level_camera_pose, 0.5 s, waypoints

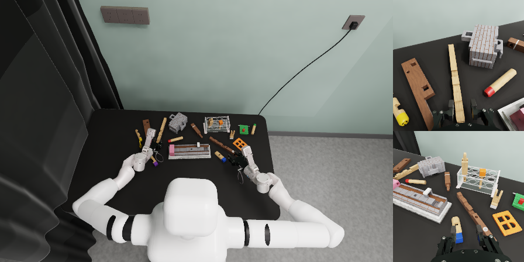R 238 1167 579, -43 43 80, 88 0 47, 35. L -211 1262 716, 24 53 82, 96 2 -29, 30. Camera 1309, 2 85 53, 100 -3 0
R560792395457543580588500547035 L447815429524553582596502471030

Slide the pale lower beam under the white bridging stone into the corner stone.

R560792395457543580588500547036 L446819430517550585598500480030
